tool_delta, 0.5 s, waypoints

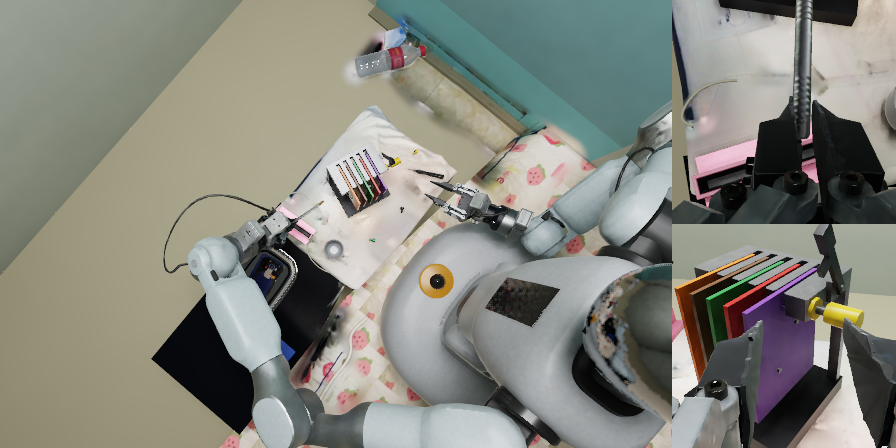R 246 1064 202, -89 16 44, 44 1 90, 34. L -115 1115 124, 50 79 36, 60 -1 -80, 7. Camera 1286, 0 99 10, 100 0 0

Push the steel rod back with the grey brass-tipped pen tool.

R500500500500500500501 L522494517493499509493
